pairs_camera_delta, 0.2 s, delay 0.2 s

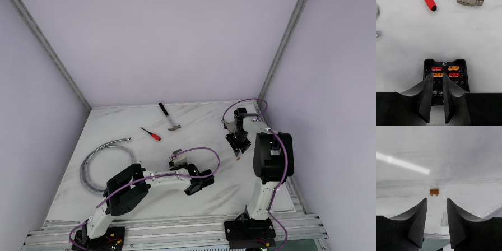R 264 139 898, 2 55 84, 91 -35 21, 35. L -59 195 846, -42 -45 79, 89 -39 25, 18. Camera 842, -1 -62 -78

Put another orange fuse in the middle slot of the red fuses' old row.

R: position x=+0 y=+0 z=+0 grip=+1 | L: position x=-1 y=+2 z=+3 rotation rx=+0.4 ry=-1.4 rz=+1.9 grip=-18
